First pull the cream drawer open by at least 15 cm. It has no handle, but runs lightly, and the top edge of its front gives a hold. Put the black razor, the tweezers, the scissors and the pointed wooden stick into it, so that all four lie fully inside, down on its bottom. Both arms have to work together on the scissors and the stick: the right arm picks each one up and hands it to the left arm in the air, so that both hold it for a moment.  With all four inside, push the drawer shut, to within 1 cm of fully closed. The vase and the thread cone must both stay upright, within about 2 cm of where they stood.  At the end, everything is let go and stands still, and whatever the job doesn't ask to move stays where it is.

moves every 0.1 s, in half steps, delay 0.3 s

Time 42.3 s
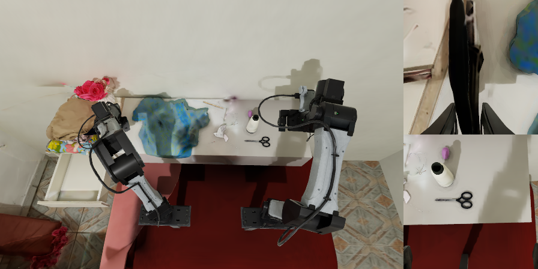C563 R576661341500588547600502496098 L400723374486586549596498530022

L500484484
L497482490
L498482496
L498490498
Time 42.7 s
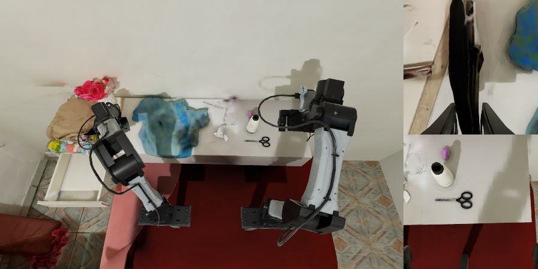C563 R576661341500588547600502496098 L400723372487586549596498530022

hold
hold
hold
hold
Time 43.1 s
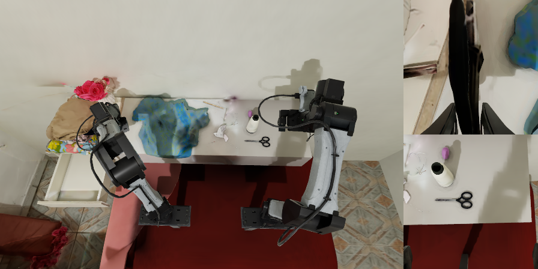C563 R576661341500588547600502496098 L400721372485585550595499530022

hold
L492492477498502502500
L484482454498504502500
L478470436496506502500
L476460433498510502500
L478460434498514502500
L480464434498516502500
